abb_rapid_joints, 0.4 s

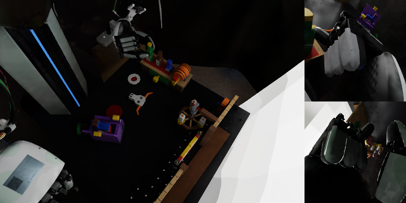R joints 28 -34 48 -29 -53 -50, 429 -281 215, -1 42 -91, -100 -2 0, 24, tips 38 97 70, 40 47 74, 24 75 5, 40 72 -8, 55 71 -20. L joints 94 -60 45 -164 87 -5, 310 196 90, 93 7 -36, 8 -100 1, 21, tips 18 -95 80, 18 -48 81, 14 -73 18, 31 -74 7, 48 -74 -3. Camera 628 -214 665, -28 38 -88, 80 59 0
T_ROB_R: MoveAbsJ [27.7,-33.5,48.0,-28.9,-53.5,-50.4], vmax, fine, tool0;
T_ROB_R: g_MoveTo 24.4;
T_ROB_R: Set_thumb [38.3,96.6,69.6];
T_ROB_R: Set_index [39.6,47.2,74.2];
T_ROB_R: Set_middle [24.1,74.7,5.4];
T_ROB_R: Set_ring [39.9,72.1,-7.8];
T_ROB_R: Set_little [55.2,70.5,-19.6];
T_ROB_L: MoveAbsJ [94.4,-60.2,44.5,-164.1,87.5,-5.2], vmax, fine, tool0;
T_ROB_L: g_MoveTo 20.7;
T_ROB_L: Set_thumb [18.1,-95.3,79.9];
T_ROB_L: Set_index [17.7,-47.6,81.3];
T_ROB_L: Set_middle [14.3,-73.2,17.8];
T_ROB_L: Set_ring [30.9,-73.5,7.4];
T_ROB_L: Set_little [47.8,-73.6,-2.8];

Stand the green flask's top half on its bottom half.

T_ROB_R: g_MoveTo 28.1;
T_ROB_R: Set_thumb [38.3,96.3,69.5];
T_ROB_R: Set_index [39.6,47.5,74.1];
T_ROB_L: MoveAbsJ [94.4,-60.3,44.7,-164.1,87.6,-5.2], vmax, fine, tool0;
T_ROB_L: g_MoveTo 35.3;
T_ROB_L: Set_thumb [17.8,-97.4,80.5];
T_ROB_L: Set_index [17.6,-46.0,81.8];
T_ROB_L: Set_middle [14.2,-73.2,17.7];
